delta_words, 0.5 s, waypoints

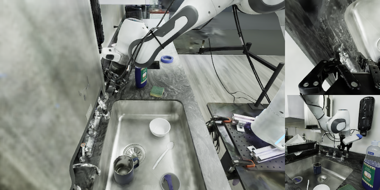R -160 460 620, -38 92 -7, 82 30 -50, 45. Camera 736, 0 62 78, 100 0 0

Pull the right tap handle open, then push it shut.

R left 25 down 31 away 7 tipaway 1 tipright 1 open 1
